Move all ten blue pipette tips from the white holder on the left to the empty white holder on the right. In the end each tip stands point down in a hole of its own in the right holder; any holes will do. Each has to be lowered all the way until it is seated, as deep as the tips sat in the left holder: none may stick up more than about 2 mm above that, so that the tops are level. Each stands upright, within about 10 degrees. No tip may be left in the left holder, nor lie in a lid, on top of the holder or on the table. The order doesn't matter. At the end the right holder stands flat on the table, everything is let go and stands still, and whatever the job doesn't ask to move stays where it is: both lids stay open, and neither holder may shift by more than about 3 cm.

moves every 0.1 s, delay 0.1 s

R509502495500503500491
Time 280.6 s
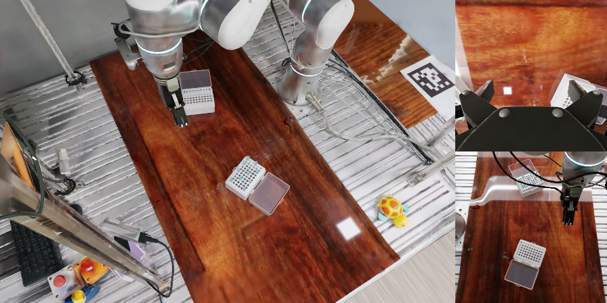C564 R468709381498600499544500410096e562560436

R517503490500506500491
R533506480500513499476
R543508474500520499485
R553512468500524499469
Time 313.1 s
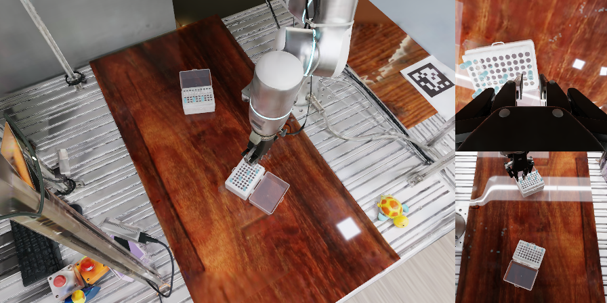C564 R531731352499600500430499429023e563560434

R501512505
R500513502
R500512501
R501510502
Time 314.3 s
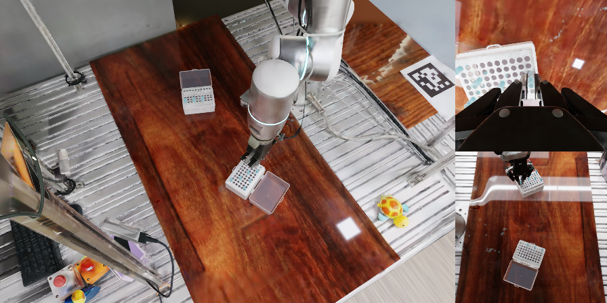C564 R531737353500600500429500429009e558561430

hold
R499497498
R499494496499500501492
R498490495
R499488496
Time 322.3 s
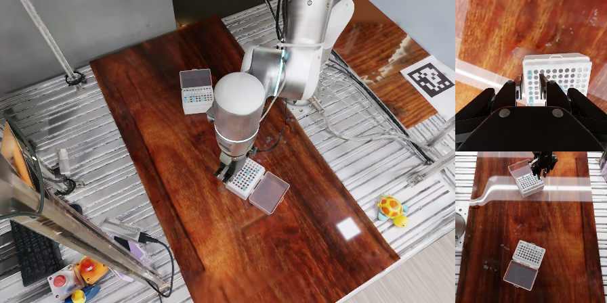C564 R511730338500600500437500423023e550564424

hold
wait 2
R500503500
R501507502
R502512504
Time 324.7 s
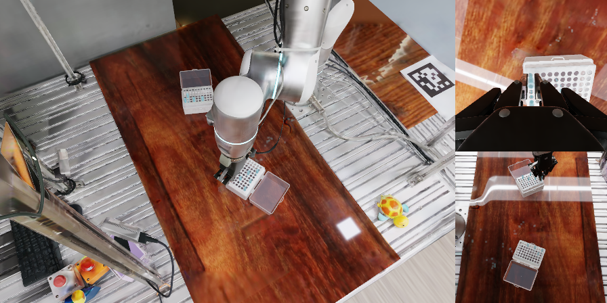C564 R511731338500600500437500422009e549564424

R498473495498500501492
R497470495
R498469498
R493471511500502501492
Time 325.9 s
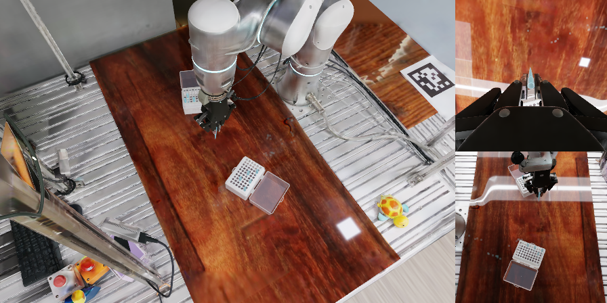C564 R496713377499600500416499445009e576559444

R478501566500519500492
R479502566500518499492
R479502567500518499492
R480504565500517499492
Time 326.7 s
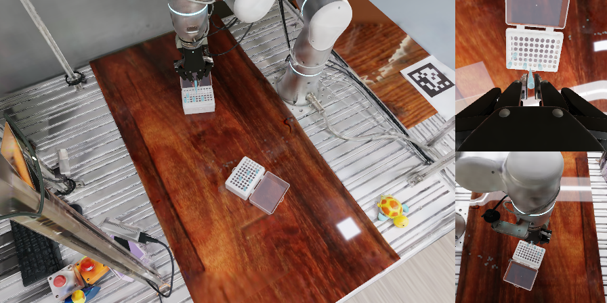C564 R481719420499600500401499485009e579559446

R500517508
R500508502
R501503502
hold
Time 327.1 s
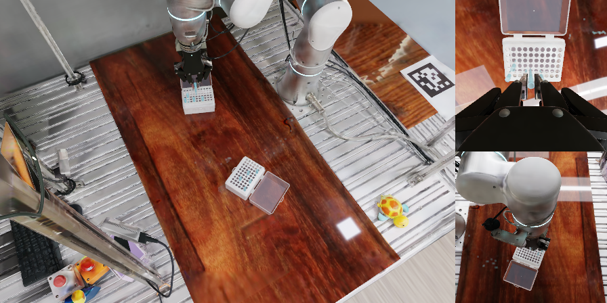C564 R481723422500600500401500487009e574559445

hold
R501502502
R502504503
R503505503
R503506502
R502508502
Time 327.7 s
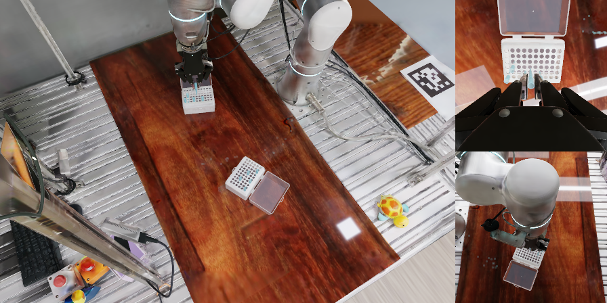C564 R482724423500600500401500488009e573559445

R502509502
R503512502
R502514501
R503516501
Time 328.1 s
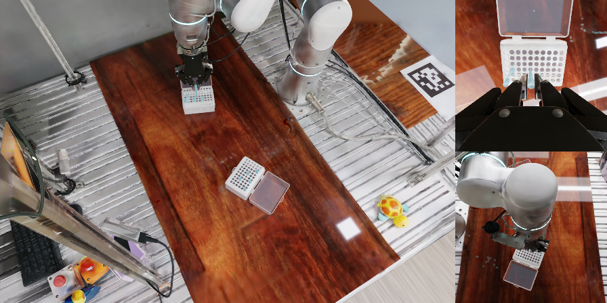C564 R481728423500600500401500488009e569559444

R503517501
R503517500
R503516500
R502513500
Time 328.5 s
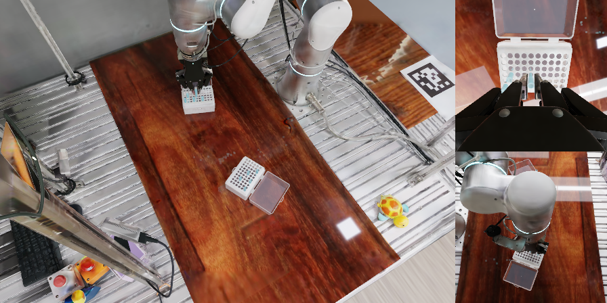C564 R481734423500600500401500488009e563560443

R501511500
R501507500
R501504500
R500501499500500500514
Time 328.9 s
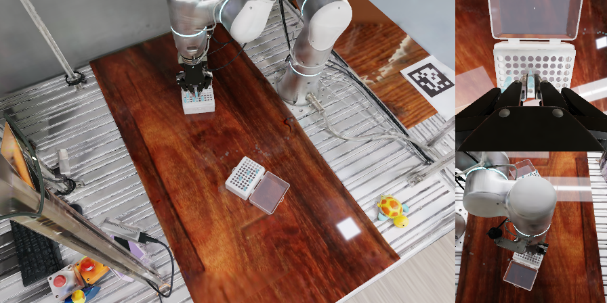C564 R481737423500600500401500488009e560561442

R500500499500500501514
R500500499500500501514
R501501500500500500505
hold
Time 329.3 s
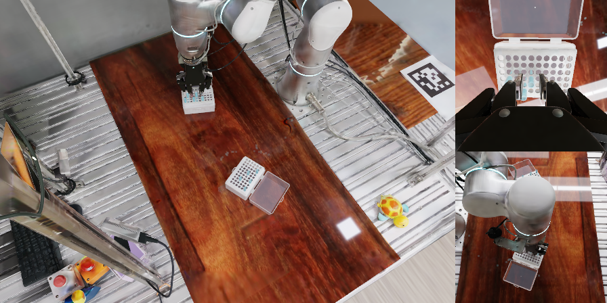C564 R481737422499600500401499488023e560561442

hold
R498496499
R496492498
R494485497499499502500
R494481497
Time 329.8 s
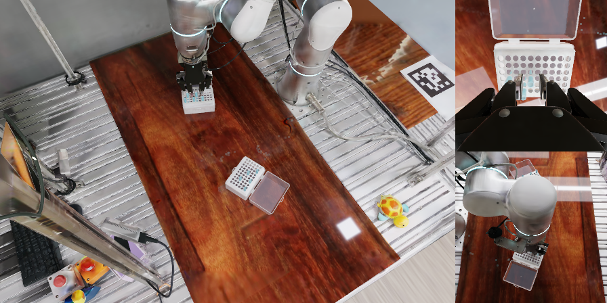C564 R481734422499600500401499487023e563560443

R503475490500498501500
R509471482500496500500
R518477462500491501500
R525485449500489501500
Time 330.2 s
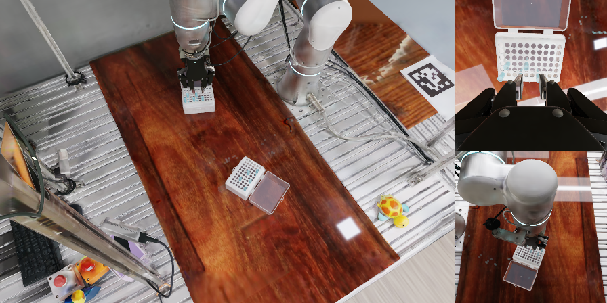C564 R486725413499600500402499481023e573559444

R535495442500485500500
R536499442500484499500
R537501442500483499500
R536500441499482500500
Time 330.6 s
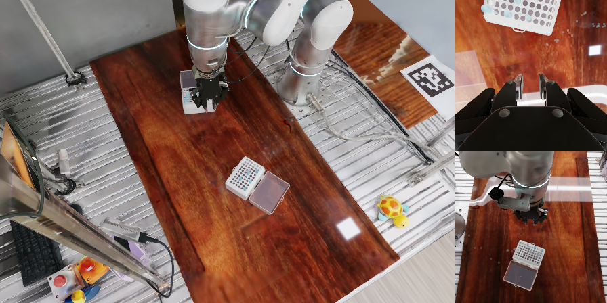C564 R497724393500600500407500463023e576559444

R536500440499482500500
R536500440500482500500
R535500439500482500500
R536499439500482499500
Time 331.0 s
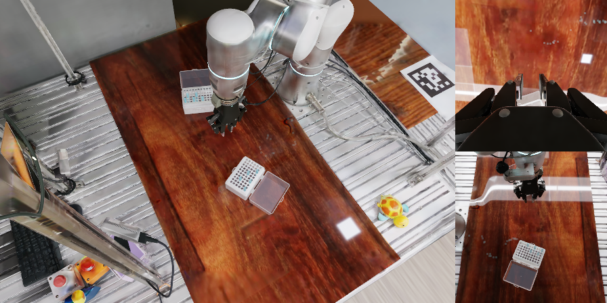C564 R510724370500600500419500442023e571559442

R535501442500484499500
R534502443500486499500
R528509456500487499500
R521514466500488500500
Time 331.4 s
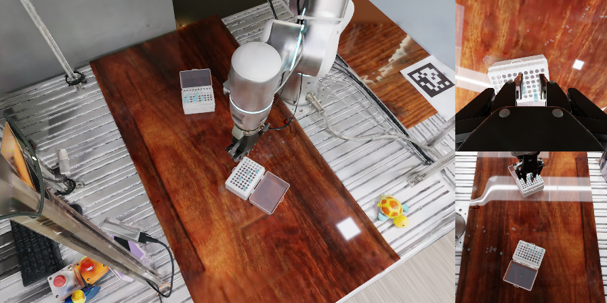C564 R522726349500600500433500426023e563560435

R511515482500494500500
R505512491499497500500
R500507499
R502504503
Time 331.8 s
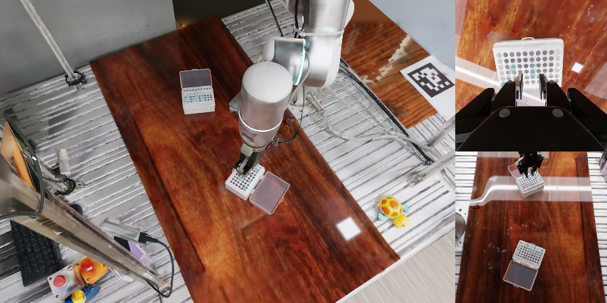C564 R524730343499600499437499422023e557562430

R501502502
hold
hold
R501504502501500500500
R502508503
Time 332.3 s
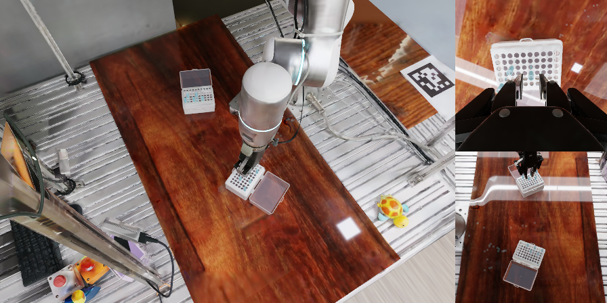C564 R524731344499600499437499422023e556562429

R502512503
R502514503
R501513503
R501511502
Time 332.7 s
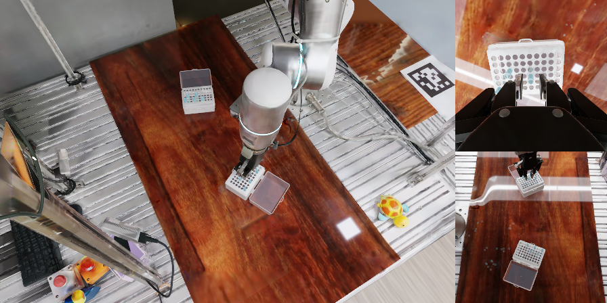C564 R525735344499600500437499422023e554563427

R500507501
R500504501
R500501500500500500478
R501499499500500500478
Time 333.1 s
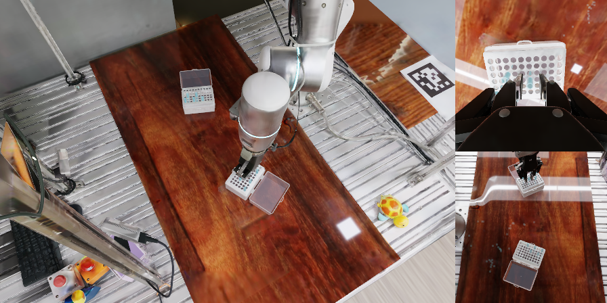C564 R525737344499600500437500422022e552563425

R501499499500500500478
R501499499500500500492
R501499499500500500492
R500499499500500500492
R500497498
R500494496499500500492
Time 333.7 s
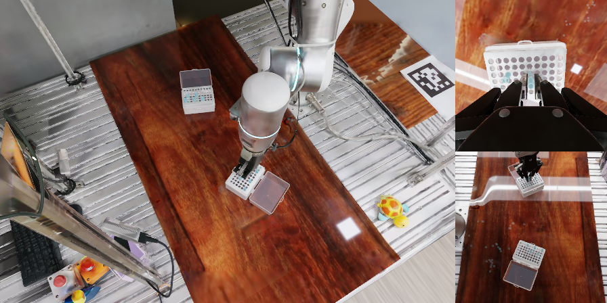C564 R525737344500600500437500422009e553563426

R500490495
R499488496
R498483496
R498480496
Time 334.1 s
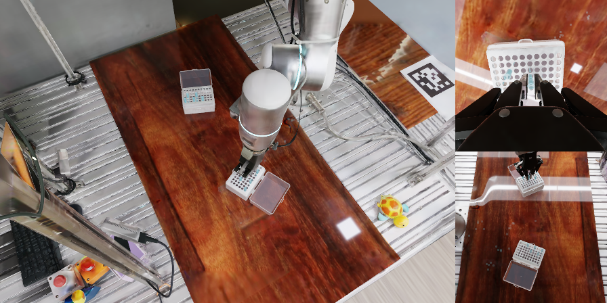C564 R525733344500600500437500422009e555562428

R497475494
R498472495498500501492
R497469495
R498468496
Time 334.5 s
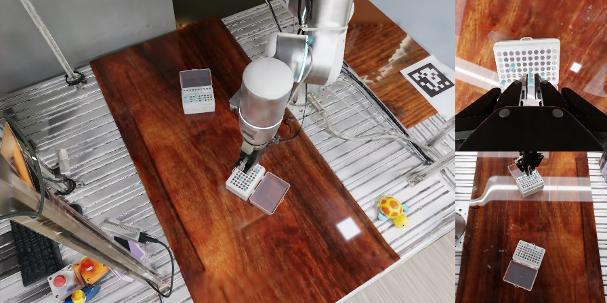C564 R525723344500600500437500422009e562560434

R492470508499502501492
R487472520500504501492
R479483540500509501492
R473491551500511501492
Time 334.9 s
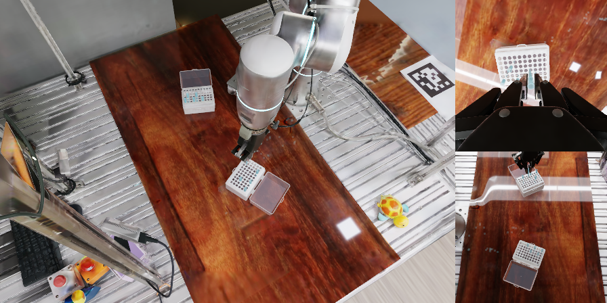C564 R520713354499600499432499427009e574559443

R471499563501514500492
R472501564500516500492
R471501563500517500492
R472501564501518500492
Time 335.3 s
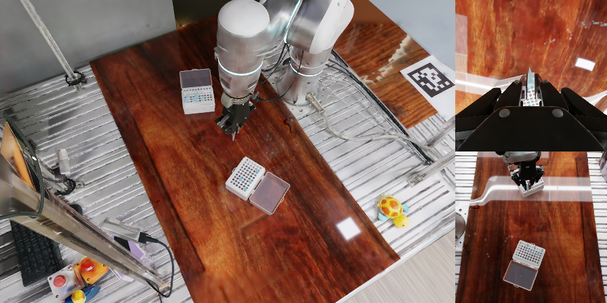C564 R510713375499600499420499440009e585559448

R473501563500519500492
R473501562500518500492
R473501563500518499492
R474501563500518499492
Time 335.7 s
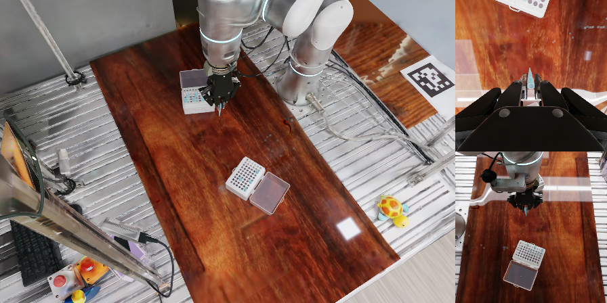C564 R500714399500600500408500461009e591560449

R476505560500517499492
R478509558501515499492
R485518543501513499492
R491525528500511499492
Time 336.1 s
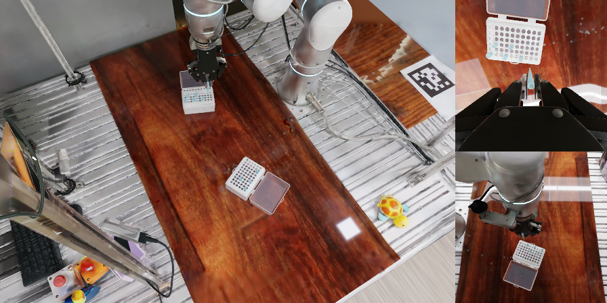C564 R490716420499600500402499482009e589559448

R498523514500506499492
R500516507500503500492
R500507502
R502503502
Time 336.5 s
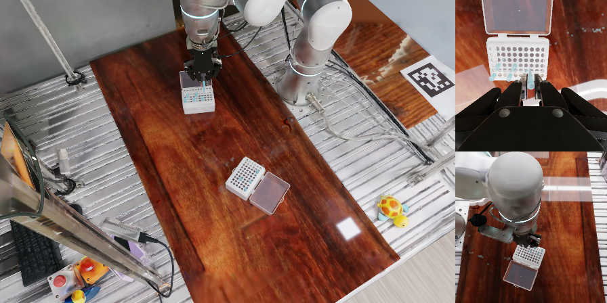C564 R489723423499600500401499487009e583559446

hold
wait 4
R502502500
R503503501
R504505501500500499492
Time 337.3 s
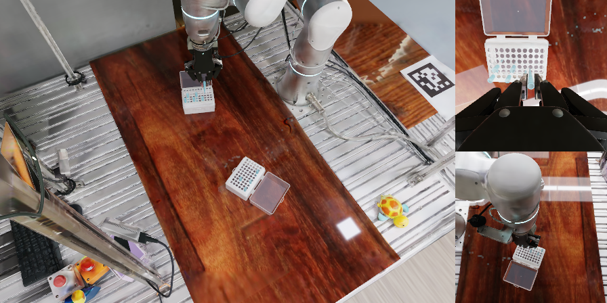C564 R490723424499600500401499488009e582559446

R502506501
R501507501
R502508501
R502511501
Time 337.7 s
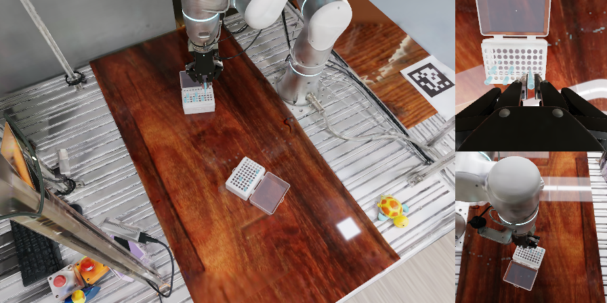C564 R490726424500600499401500488009e579559446

R502514501
R503516501
R503517501
R502517501
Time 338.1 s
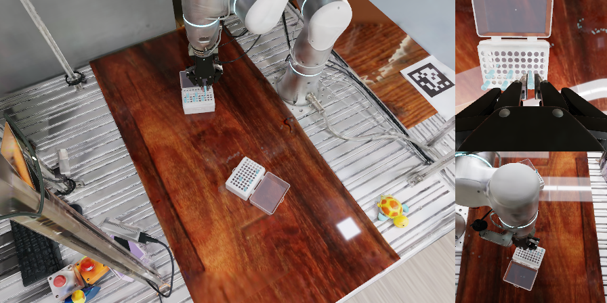C564 R489731424499600499401499488009e574559445

R502516500
R502513500
R501510499
R500506499
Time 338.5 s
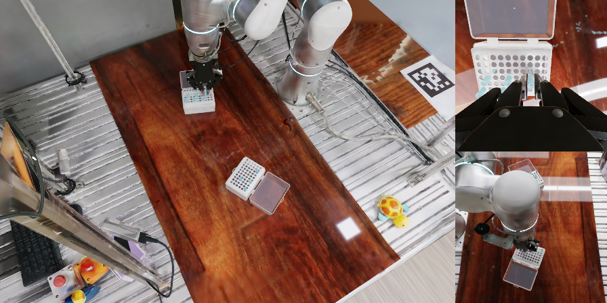C564 R489736424500600500401500488009e567559444

R500503499
R499501499500500500514
R499500499500500500514
R499500499500500500514
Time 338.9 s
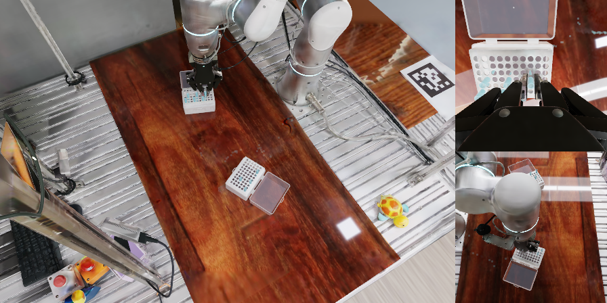C564 R489737424500600500401500488018e566560444

Re500500505
Re500500505
R500499497
R499499497
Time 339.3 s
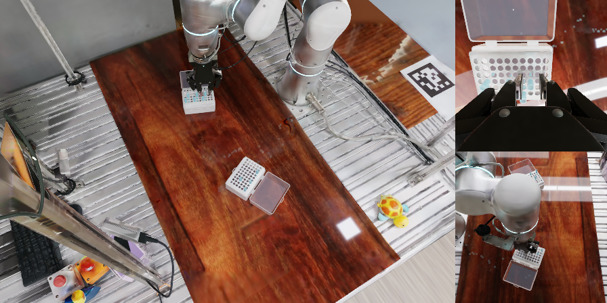C564 R489737423500600500401500488023e566560445

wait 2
R497496498500500501500
R495492498
R495485498500499502500
R494480497
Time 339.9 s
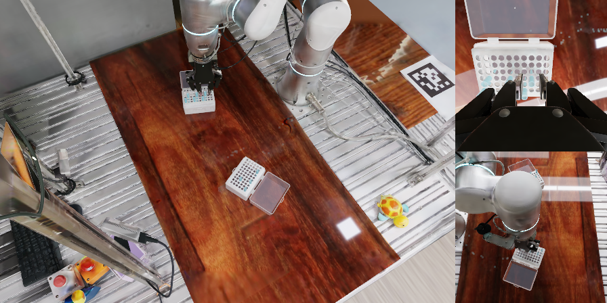C564 R489735423500600500401500488023e569559445

R500475489500498501500
R504471480500496501500
R511476460499492501500
R517485444499489501500
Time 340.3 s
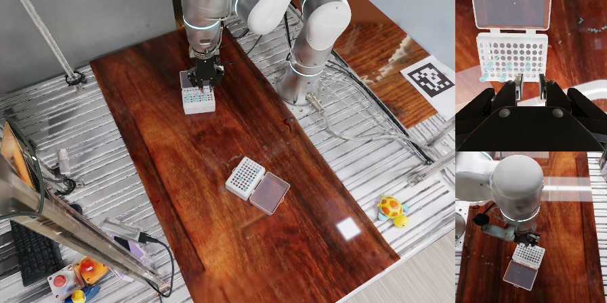C564 R492726417500600500401500484023e578559445

R522494436500487500500
R524498435500486500500
R524499435499485500500
R525499435499484499500
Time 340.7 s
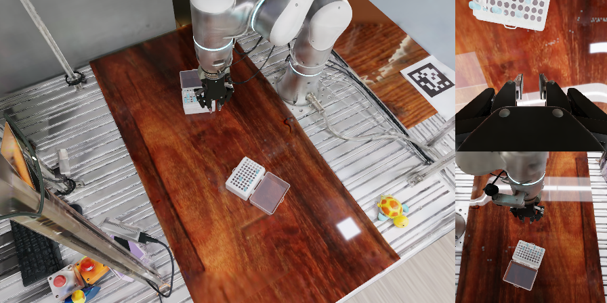C564 R500724392500600500406500467023e577559445

R525499434500484500500
R524499433500484500500
R526500433499484499500
R525499433499485499500
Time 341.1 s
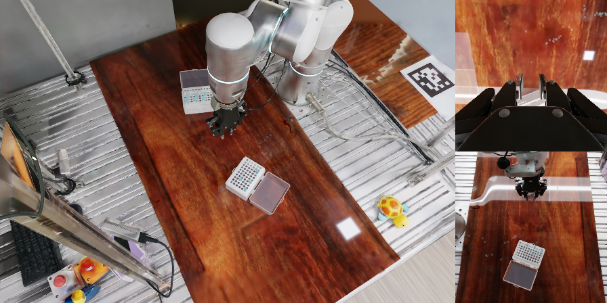C564 R509724367500600500415500448023e568559441

R524500436499486499500
R524501437499487499500
R519509452500489500500
R514515463500490500500
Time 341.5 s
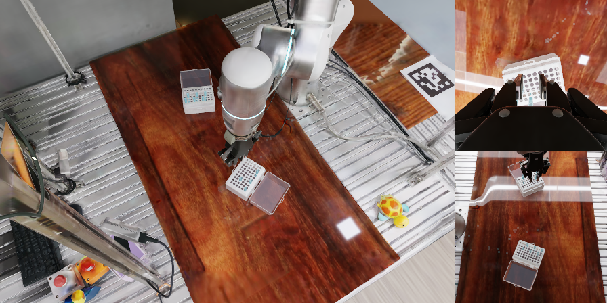C564 R517725344500600500426499433023e556562434

R507516481500494500500
R502512490
R500506497
R501503500
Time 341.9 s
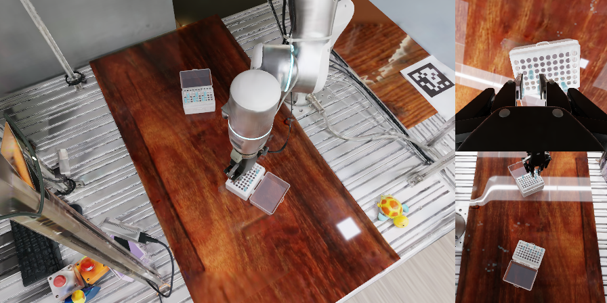C564 R518730339500600500429499429023e550564428

hold
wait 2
R501504501
R501508503501500499500
R502512504
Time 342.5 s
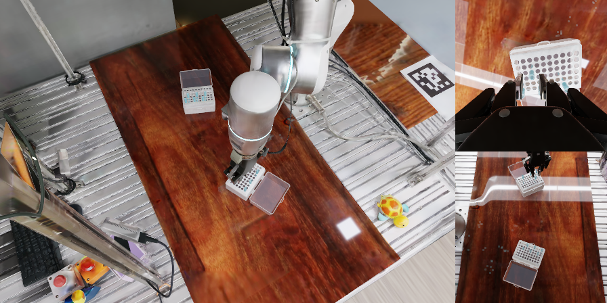C564 R518731339500600500429500429023e548564427

R500513502
R501511500
R501511502
R500507501
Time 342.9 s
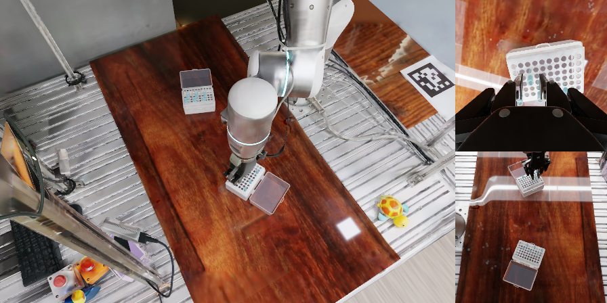C564 R518735338500600500429500429023e546566425

R500505501
R500501499500500501478
R500499499499500501478
R501499500499500500478
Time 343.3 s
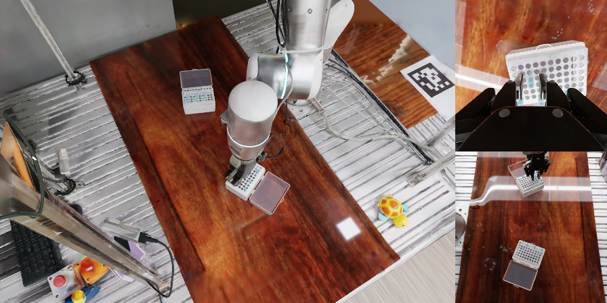C564 R518736338500600500429500429009e545566424

R500500502500500500492
R499500501500500500492
R500500501500500500492
hold
R499497500
R498495498
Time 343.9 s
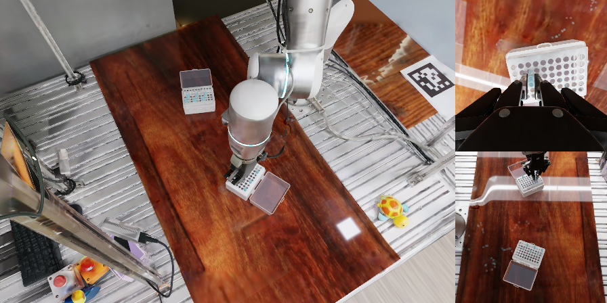C564 R519736339500600500429500429009e546566424

R498490497
R498487496
R498483496499500501492
R498480496
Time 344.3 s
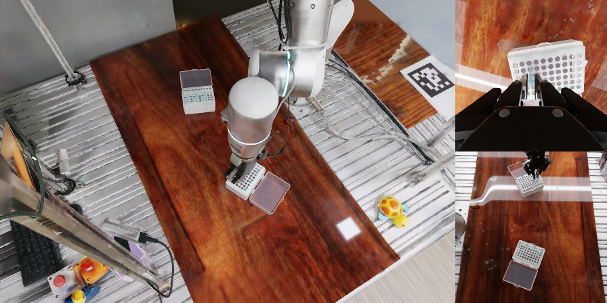C564 R518733338500600500429500429009e548565426

R498475496
R498472495
R497469494
R498468495
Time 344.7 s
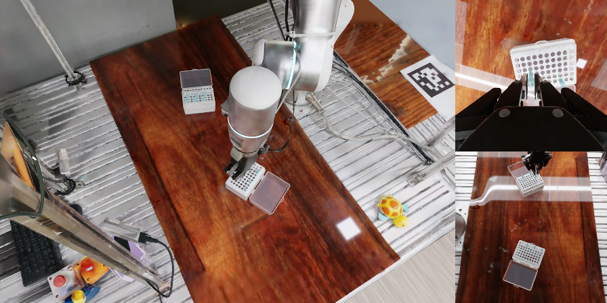C564 R518723339500600500429500429009e554562432

R491470508499502501492
R485472520499503501492
R476483539500506501492
R470492550500509501492
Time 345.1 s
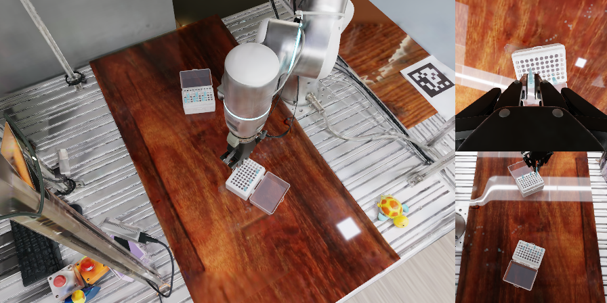C564 R512713349499600499426499433009e565560439

R468499560501511500492
R467501562501512500492
R468501560500513500492
R468501560500514500492
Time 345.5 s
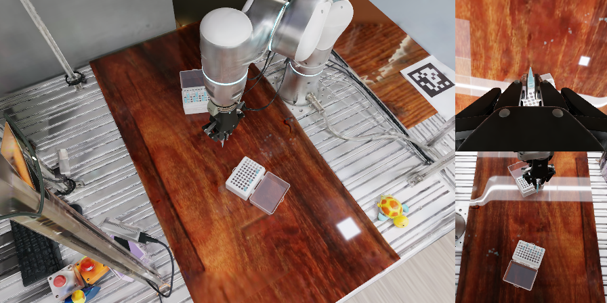C564 R502713369500600500418500443009e574559444

R467500560500515500492
R468500560500515500492
R468500560500515500492
R468501559500515500492
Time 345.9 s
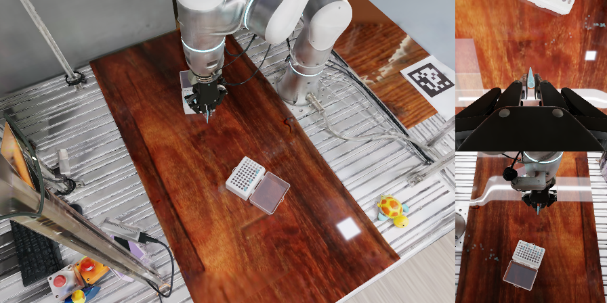C564 R489714392499600500408499460009e578559445

R468501559500515500492
R469501559500514499492
R471504557500512499492
R471507555500511499492
